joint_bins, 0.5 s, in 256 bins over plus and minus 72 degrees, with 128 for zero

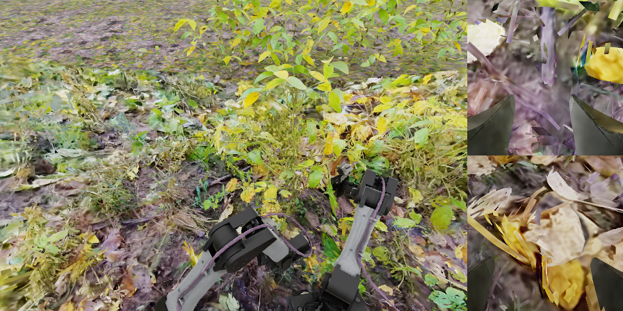R joints -40 156 95 20 -68 -40, 508 -456 54, 81 54 -24, 56 -83 2, 82. L joints -69 131 68 -17 -44 -74, 231 -97 43, 70 13 -70, 17 -98 -2, 46. Camera -197 80 987, 71 -10 -69, -14 -99 0

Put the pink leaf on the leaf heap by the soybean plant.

130 133 137 123 130 127 242 128 128 128 128 128 128 135
